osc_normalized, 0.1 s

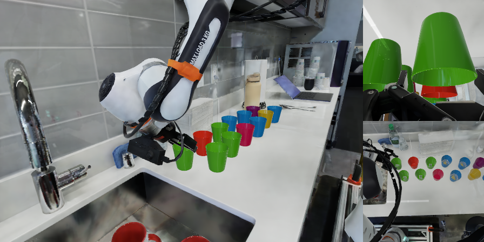R 510 2 76, -5 -71 -70, 100 -3 -4, 88. Camera 103 470 375, 63 -71 -31, -75 -66 -4

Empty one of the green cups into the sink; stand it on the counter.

[0.000, 0.000, 0.000, 0.000, -0.002, 0.006, -0.99]
